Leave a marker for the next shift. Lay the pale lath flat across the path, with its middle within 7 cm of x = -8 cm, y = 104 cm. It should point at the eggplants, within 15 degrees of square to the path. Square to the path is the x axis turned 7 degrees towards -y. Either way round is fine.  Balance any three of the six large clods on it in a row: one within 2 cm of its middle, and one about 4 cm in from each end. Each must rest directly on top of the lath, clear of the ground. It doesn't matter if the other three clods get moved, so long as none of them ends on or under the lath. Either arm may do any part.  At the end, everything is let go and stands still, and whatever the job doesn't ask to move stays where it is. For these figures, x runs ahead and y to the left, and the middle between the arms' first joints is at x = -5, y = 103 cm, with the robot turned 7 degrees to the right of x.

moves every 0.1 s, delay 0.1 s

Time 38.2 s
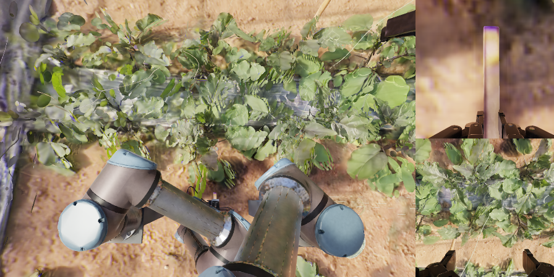C575 R589582321502588548400502500088 L506854220500600500600500498020

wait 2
L500504499
L500508499
L500512499
L500515499
L500515500
L500514500
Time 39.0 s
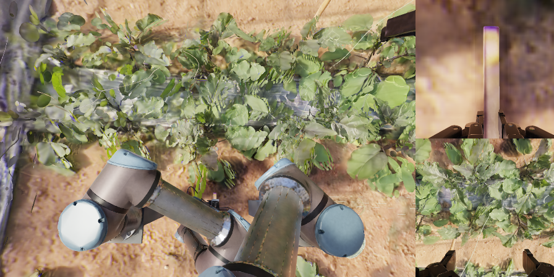C575 R589582321502588548400502500088 L506857220500600500600500498020

L500511500
L500509500
L500507500
L500505500
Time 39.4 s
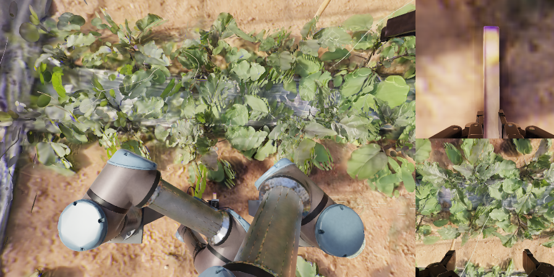C575 R589582321502588548400502500088 L506860220500600500600500498020

L500503500500500500524
L500502500500500500524
L500501500500500500524
L500501500500500500524
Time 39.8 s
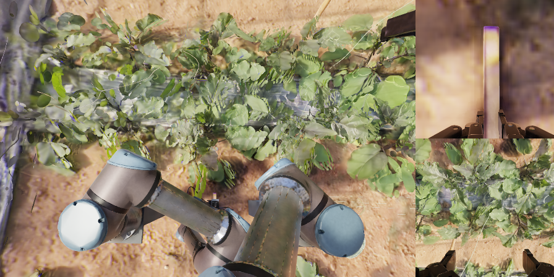C575 R589582321502588548400503500088 L506861220500600500600500498021

L500500500500500500522
L500500500500500500506
hold
hold
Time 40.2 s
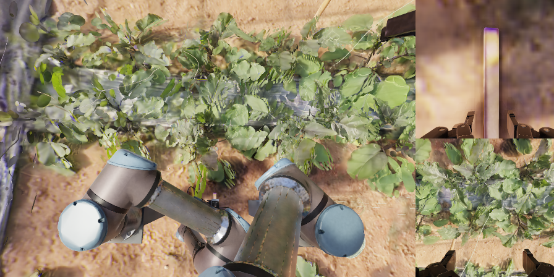C575 R589582321502588548400503500088 L506861220500600500600500498044

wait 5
L500493500
L500486500
L501469490
L502455480
L501443472
L501436466
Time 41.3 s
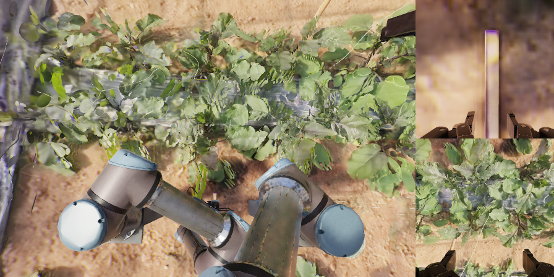C575 R589582321502588548400503500088 L506855218500600500600500498044

L500432464
L500431462
L500447471
L500463479
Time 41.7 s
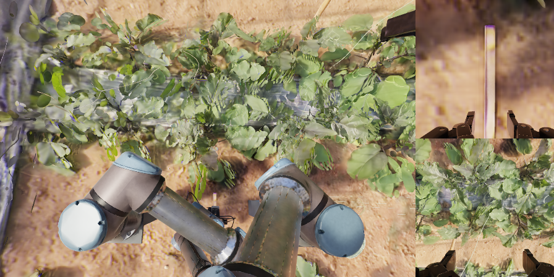C575 R589582321502588548400503500088 L506839210500600500600500498044

L501479488
L501489493
L501495496
L501497498
